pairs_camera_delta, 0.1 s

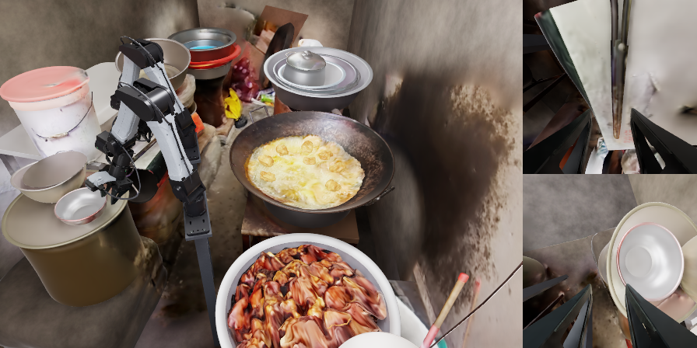R -533 82 1199, -43 85 31, -82 -51 26, 46. L -545 -164 1587, 5 68 73, -93 -24 29, 53. Camera 948, 0 -78 -63

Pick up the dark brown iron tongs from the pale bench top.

R: position x=-15 y=+1 z=-7 rotation rx=-0.3 ry=-3.4 rz=+0.1 grip=-1 | L: position x=+4 y=+10 z=+4 rotation rx=+0.1 ry=+0.2 rz=-1.6 grip=-1
